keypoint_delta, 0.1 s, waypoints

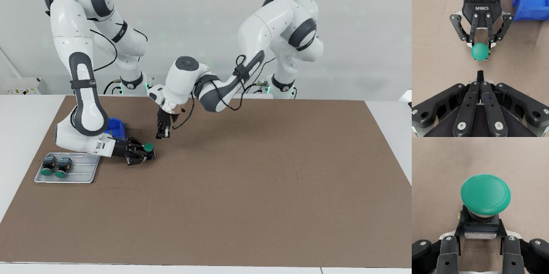R -235 850 537, 77 61 17, 24 -2 -97, 39. L -173 740 549, -37 93 -9, -23 0 97, 0. Camera 881, 1 80 60, 100 -1 0

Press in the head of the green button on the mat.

R500507502508502462489503537 L448521485501501506504502498
